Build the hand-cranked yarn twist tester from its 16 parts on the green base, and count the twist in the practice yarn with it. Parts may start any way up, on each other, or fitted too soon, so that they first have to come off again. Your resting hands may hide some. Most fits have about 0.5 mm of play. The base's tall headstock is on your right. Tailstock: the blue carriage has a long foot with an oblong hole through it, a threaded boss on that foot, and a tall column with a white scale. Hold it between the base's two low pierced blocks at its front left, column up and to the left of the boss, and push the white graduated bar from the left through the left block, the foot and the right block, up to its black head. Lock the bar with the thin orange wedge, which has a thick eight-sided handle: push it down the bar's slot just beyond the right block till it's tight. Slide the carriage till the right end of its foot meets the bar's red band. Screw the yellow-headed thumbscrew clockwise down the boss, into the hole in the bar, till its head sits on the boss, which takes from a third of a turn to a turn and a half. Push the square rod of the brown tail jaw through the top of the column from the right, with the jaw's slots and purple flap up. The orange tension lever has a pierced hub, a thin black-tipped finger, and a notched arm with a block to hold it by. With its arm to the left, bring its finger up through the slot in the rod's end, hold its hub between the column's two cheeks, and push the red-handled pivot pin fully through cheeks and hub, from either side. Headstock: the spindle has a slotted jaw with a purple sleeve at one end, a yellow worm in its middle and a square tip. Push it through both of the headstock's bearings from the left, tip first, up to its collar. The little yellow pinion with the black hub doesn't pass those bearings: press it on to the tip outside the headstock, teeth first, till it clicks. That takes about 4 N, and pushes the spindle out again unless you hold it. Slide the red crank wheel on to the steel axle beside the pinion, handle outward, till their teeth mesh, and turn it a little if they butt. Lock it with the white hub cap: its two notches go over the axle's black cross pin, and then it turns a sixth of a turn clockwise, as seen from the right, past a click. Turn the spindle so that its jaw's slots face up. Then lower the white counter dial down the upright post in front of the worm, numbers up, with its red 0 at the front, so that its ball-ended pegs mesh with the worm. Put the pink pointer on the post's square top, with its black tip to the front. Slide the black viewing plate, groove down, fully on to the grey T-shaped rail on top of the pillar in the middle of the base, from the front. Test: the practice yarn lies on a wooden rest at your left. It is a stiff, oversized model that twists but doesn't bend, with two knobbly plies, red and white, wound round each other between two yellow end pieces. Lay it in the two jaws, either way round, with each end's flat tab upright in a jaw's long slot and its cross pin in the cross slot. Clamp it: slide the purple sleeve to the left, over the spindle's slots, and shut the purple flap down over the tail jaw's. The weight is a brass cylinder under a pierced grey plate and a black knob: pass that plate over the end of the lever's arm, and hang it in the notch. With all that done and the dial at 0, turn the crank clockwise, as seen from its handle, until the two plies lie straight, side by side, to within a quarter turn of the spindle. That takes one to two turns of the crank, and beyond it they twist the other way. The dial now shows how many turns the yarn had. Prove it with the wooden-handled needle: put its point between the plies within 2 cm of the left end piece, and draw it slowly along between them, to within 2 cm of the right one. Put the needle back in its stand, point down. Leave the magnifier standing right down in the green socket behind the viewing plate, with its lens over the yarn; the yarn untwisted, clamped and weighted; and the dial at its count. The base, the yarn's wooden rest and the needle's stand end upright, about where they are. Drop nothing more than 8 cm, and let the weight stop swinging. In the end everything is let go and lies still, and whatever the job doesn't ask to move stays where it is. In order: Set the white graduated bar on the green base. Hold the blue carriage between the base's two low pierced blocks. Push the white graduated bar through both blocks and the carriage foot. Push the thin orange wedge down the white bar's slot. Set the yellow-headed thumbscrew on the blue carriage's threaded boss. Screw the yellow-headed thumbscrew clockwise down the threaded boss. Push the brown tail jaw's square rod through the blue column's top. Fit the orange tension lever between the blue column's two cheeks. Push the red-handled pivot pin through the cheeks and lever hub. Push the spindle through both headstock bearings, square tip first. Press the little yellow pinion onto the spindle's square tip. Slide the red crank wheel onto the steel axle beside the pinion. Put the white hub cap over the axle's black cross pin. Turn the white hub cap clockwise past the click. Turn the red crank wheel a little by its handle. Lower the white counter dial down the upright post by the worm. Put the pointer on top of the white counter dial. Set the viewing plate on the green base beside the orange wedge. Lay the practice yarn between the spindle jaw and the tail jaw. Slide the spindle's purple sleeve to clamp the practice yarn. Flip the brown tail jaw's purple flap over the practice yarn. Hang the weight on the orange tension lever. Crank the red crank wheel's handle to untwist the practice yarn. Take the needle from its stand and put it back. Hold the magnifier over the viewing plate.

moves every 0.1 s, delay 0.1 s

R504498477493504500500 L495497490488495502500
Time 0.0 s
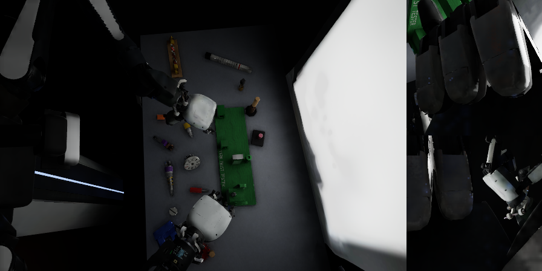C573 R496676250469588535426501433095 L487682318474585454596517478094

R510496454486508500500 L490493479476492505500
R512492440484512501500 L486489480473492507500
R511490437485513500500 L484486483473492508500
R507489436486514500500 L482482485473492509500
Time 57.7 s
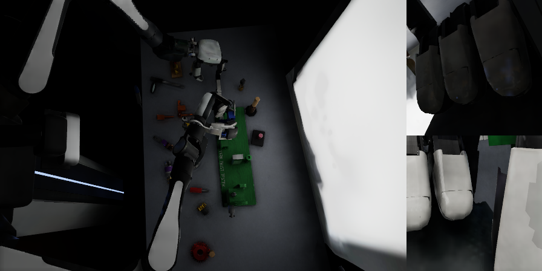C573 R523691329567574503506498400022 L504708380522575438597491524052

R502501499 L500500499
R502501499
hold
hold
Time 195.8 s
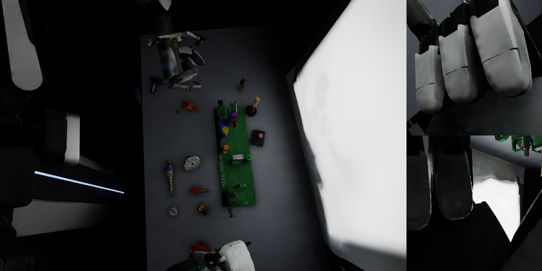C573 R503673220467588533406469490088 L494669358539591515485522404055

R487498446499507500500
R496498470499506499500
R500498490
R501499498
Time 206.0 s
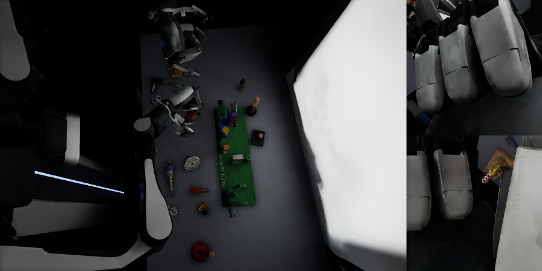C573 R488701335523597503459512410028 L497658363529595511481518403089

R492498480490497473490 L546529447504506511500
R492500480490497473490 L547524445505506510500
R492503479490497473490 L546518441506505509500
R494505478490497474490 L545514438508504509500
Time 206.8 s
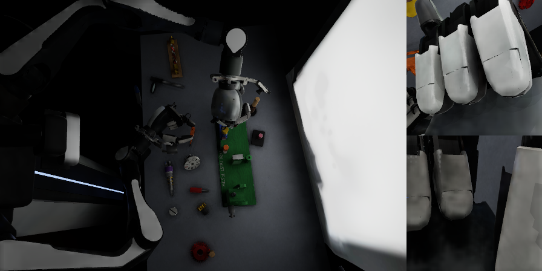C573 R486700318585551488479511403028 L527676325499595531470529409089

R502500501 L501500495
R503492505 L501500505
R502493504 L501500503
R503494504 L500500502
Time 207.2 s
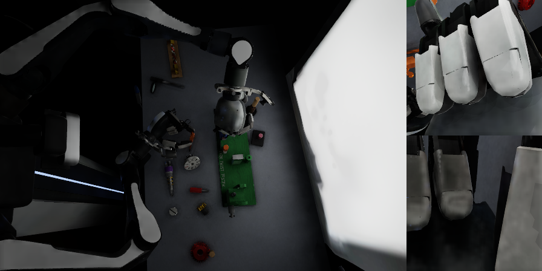C573 R486704316585550486479509403028 L528677321498595531468529410089

R502495503
R501497502
hold
hold
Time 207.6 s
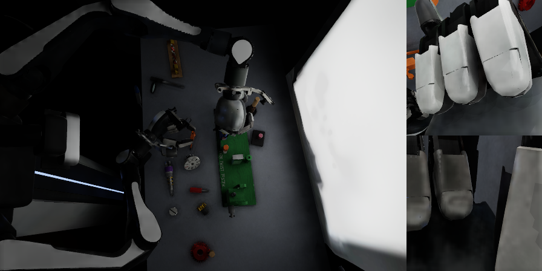C573 R486702317586550486479510403028 L528677322498595531468529410089

hold
R500503500502500500490
R500506499504500501490
R500507498
R501508497
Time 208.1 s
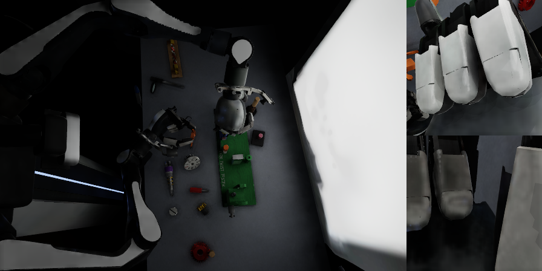C573 R487702317586550489479513403028 L528677322498595531468529410089

R500509498501500500490
R500509498
R499509498
R499509498
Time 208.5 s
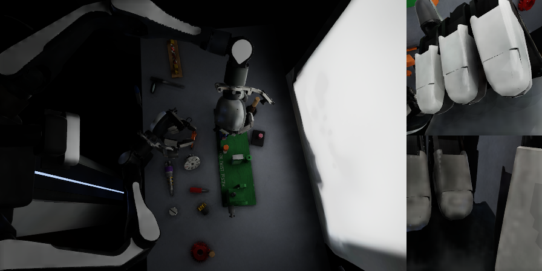C573 R487704317586550489479515403028 L528677322498595531468529410089

R499508499
R500506499
R500505498
R499504498
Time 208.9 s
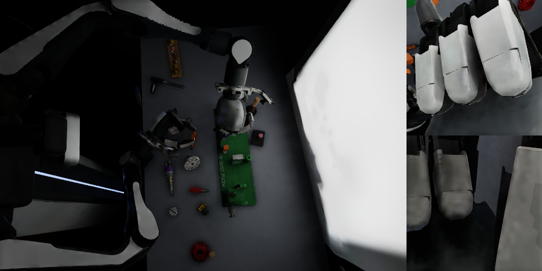C573 R487705317587549490480516403028 L528677322498595531468529410089

R499503498
R499504498
R499504498
R499503498
R500503498
R500503498
R500503498
R500502499
R500500500
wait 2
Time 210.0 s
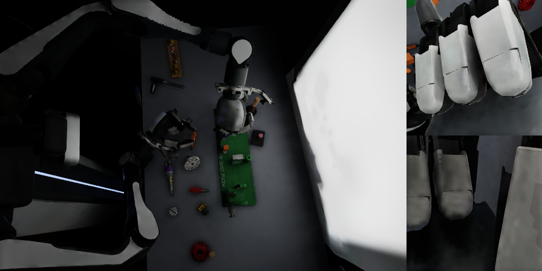C573 R487705317587548489480516403028 L528677322498595531468529410089

hold
R500501500500500500529
R500501500500500500529
R500500501500500500520
R500494502501499497513
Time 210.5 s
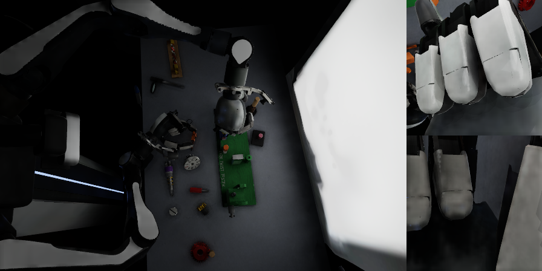C573 R487707316585551488478514403040 L528677322498595531468529410089

R501494503501499498509
R501497501500500499506
R501498501500500499505
R501498501501500499505
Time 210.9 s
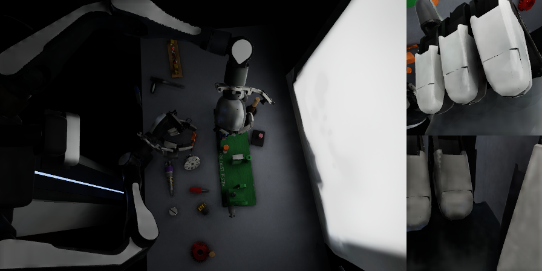C573 R487707316586550489479515403046 L528677322498595531468529410089

R500498501501500500505
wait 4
R490492501 L500500500500500500460
R479484502 L500500500500500500460
R483474499502500501500 L500500500500500500460
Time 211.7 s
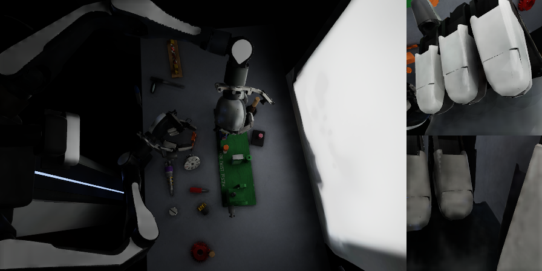C573 R485705316586549488478514403047 L528677322498595531468529410072

R493468495503501503500 L500500500500500500472
R504463472508509511500 L500500500500500500484
R510462451514517518500 L500500500500500500494
R510461439516520519500 L513487479495496492500
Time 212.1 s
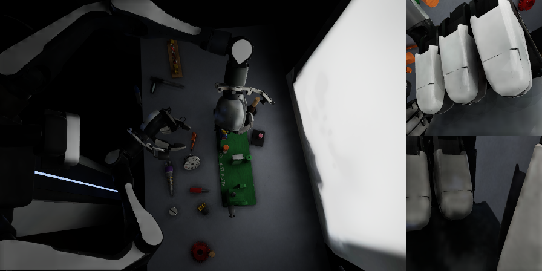C573 R481695311579560485469517406047 L528677322498595531468529410037

R508462436515520519500 L526473458490493484500
R507465433515520519500 L531467443487489480500
R507465431515520519500 L529469437486488481500
R509467429514520518500 L525475435485484482500
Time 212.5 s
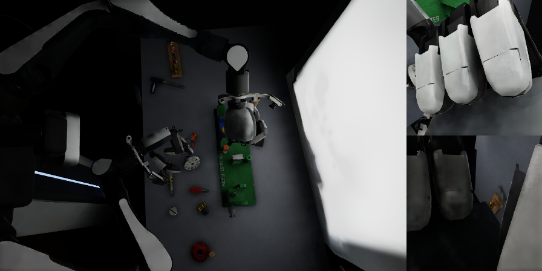C573 R482685288550585482439520423047 L538668308515597520485522404037

R511467427514520517500 L522478434484480483500
R513468425513521516500 L511486439483477486500
R514470423512521516500 L502493445483475488500
R516472420513522517500 L491504461484472492500
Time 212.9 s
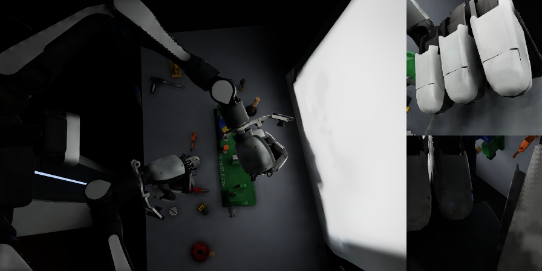C573 R482677264520598490418511444047 L548659286534594507519501402037

R516474414515524520500 L482511471485470495500
R518476406518527522500 L470520486487468498500
R520477398521531525500 L461526497489466501500
R524480392524533526500 L449534510493466503500
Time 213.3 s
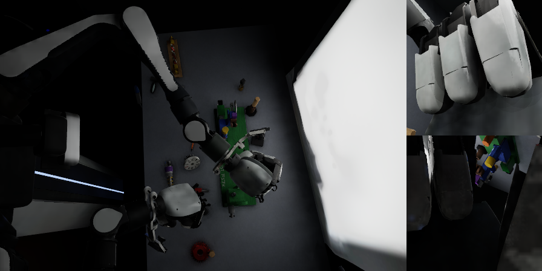C573 R484674245497600496409496459047 L542663280538593505556481419037

R531482389527536526500 L442539518495467504500
R544488391528537521500 L438541523499470506500
R556493396526536515500 L438539525502474507500
R547493424512525503500 L441536525504478507500
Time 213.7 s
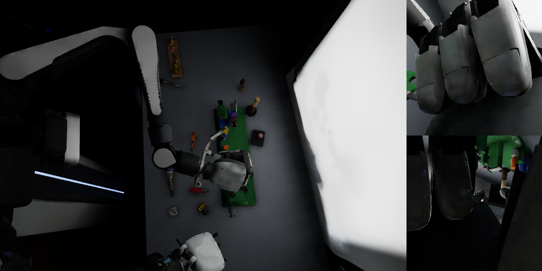C573 R490674219464590523407467481047 L522678289528595516586483451037

R525497458503513499500 L442534526506480507500
R506499490502504499500 L442535526508483507500
L442536525510485508500
L464523513506491506500
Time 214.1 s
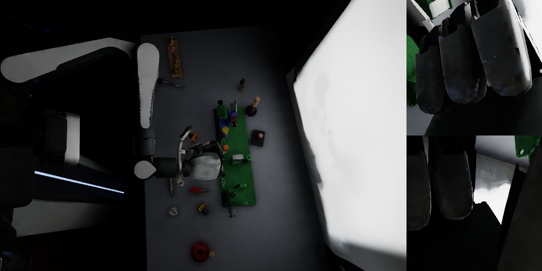C573 R499672204468588534405468495047 L500691300514594531597494476037

L486509502502497502500
L500498496
L501498498
hold
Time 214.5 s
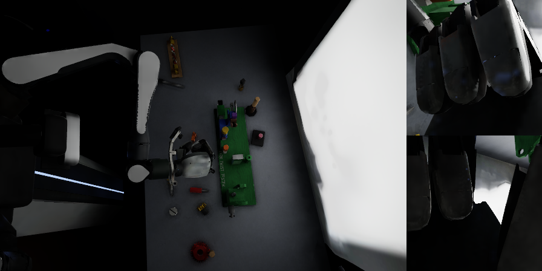C573 R499672204468588534405468495047 L494695302509593535598498480037

hold
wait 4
L491503512
L483505523
L480505528
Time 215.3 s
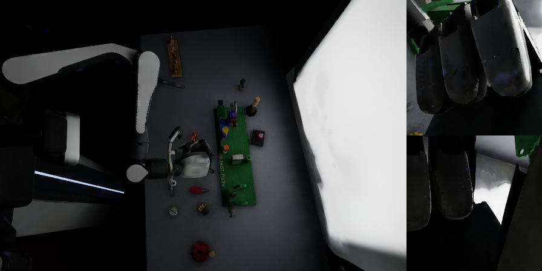C573 R499672204468588535405468495047 L492695303510594534598497480037

L488503521
L496508511
L500512505
L500515505
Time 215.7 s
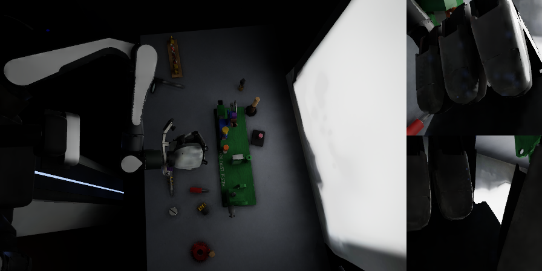C573 R499672204468588535405468495047 L488698310509593534598497481037

L500514505
L500511502
L500507501
L500506501
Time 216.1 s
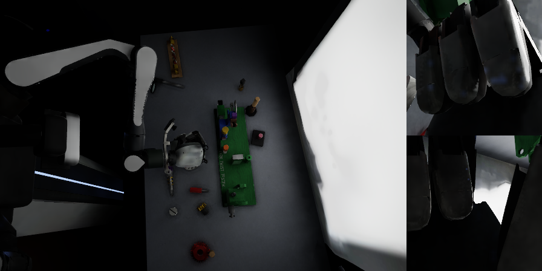C573 R499672204468588535405468495047 L488702312509593535598498481037

L500507501
L500508501
L500508501
L500506501
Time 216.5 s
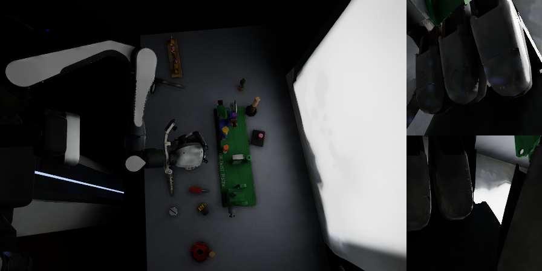C573 R499672204468588535405468495047 L488705312509593535598498481037

L500503500
hold
hold
hold
L500500500500501501465
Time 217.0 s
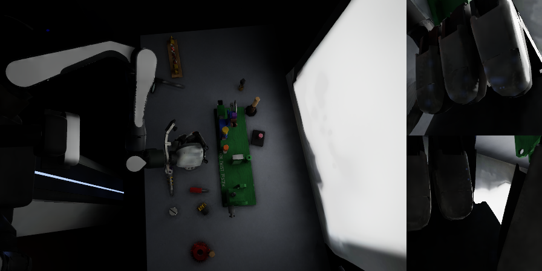C573 R499672204468588535405468495047 L488706312509593535598498481037

L500500500500501500465
L500500501500500500481
L499500501500500500494
L500500500500500500494
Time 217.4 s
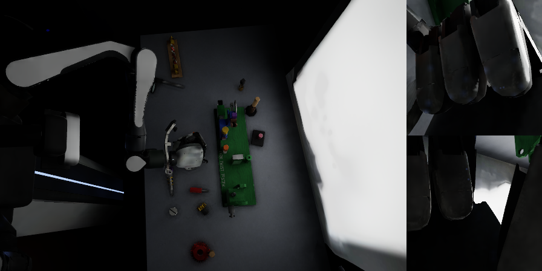C573 R499672204468588535405468495047 L488706312509593535598498480010

L500500500500500500494
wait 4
R489504525505496505540 L500486500
R478509550511493509540 L500473500
R477508567516490510535 L512464519505501497494
R481506571517488509522 L523462539511502494494
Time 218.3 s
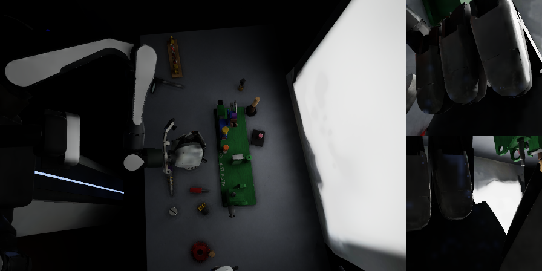C573 R494674215460581543408462488075 L488700312509593535598499479010

R486501571519489507513 L526461555516502493494
R487498572520490507508 L525460560517502493494
R488494572520492507506 L521471565518502500494
R489492572520492507505 L518484571519502507494
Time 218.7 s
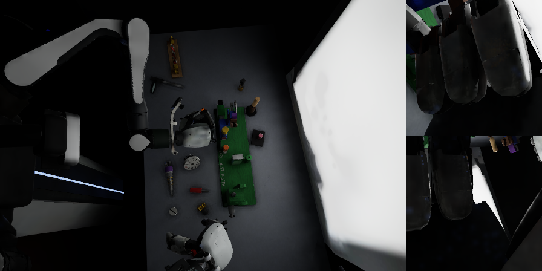C573 R488673242447561558415458466088 L498686330517583553596497474010

R490488572522494507500 L511498576516500515494
R492486571522495508500 L505506577513499519494
R494483569522497509500 L497514575507497522494
R495481570522499509500 L491519573502495523494
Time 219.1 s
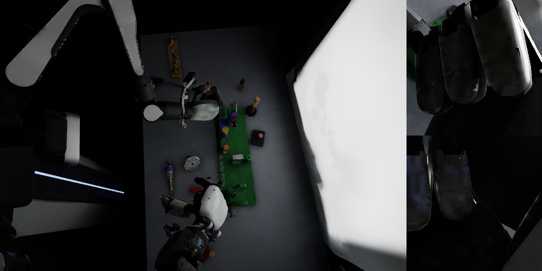C573 R484666269438534571422462450089 L501687356502574568593523473010

R497480570522502510500 L482523568494492524494
R497479571522503512500 L476525564488489524494
R499480571521506514500 L475521552481487519494
R501481572520508516500 L476517542476485515494
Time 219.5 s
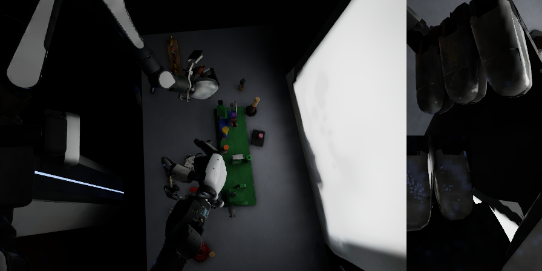C573 R484657294441500581424466444089 L492698379469576557583551477010

R504488573517511519500 L485507528473486508494
R506495575515514521500 L493500519471485502494
R504509573510516523500 L507488511471487496494
R501520571505517525500 L516480505471487492494
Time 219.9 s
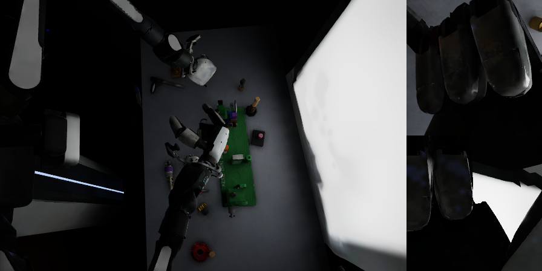C573 R491651319466466587423456453089 L487702386453587517582550472010

R494536565498517525500 L528471500472488487494
R488545561494516524500 L534466498473489484494
R479554552488515523500 L539463494473489482494
R473560546484514522500 L542462493474490482494
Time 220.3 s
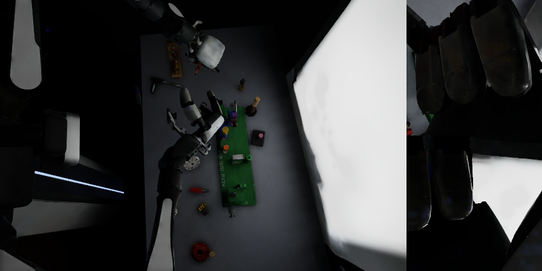C573 R493665339506464593434429476089 L497692384469591472593523471010

R466561537480512520500 L544465488473489482494
R461561531477510518500 L544470486473489483494
R471535521486505509500 L539485477472489487494
R483511515496500502500 L535498470471490491494
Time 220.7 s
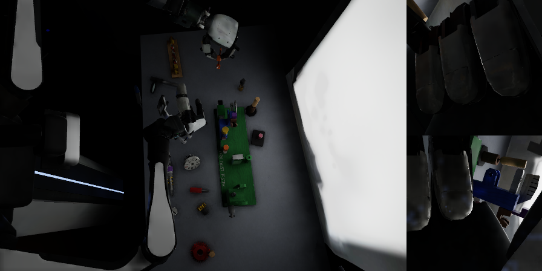C573 R484689348530495595455411509089 L514678380498578437598490485010

R493501507 L521524458473492501494
R502499502 L510545450476494509494
R503499501 L502555443477495513494
R502499501 L499554441478495514494
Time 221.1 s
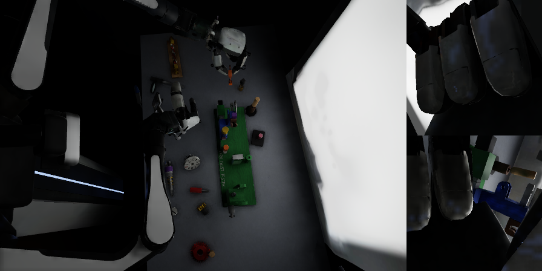C573 R481691351530497595457410511089 L522686365507550414599490502010

L498534461487497509494
L499515484496499503494
L501501499
L502497503
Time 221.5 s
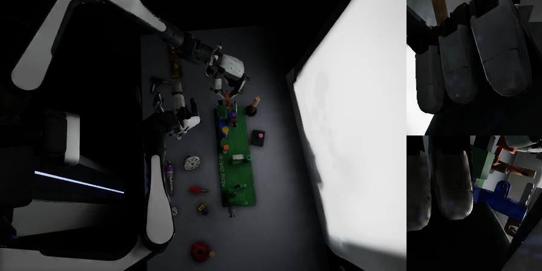C573 R481691351530497595457411511089 L521698351505537407600502506010

L501498502
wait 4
L501502496499498501494
L501505492499497501494
L500504489498498502494
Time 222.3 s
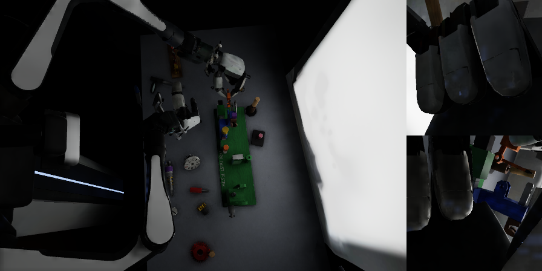C573 R482691351530497595457411511089 L522698353507537408600500508010

L499502487
L499502488
L499501489
L499501489
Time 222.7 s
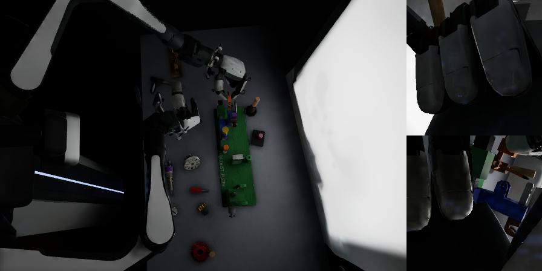C573 R482691351530497595457411511089 L522698350508537407600501509010

L499501489
L499501491
L499501493
L499501495
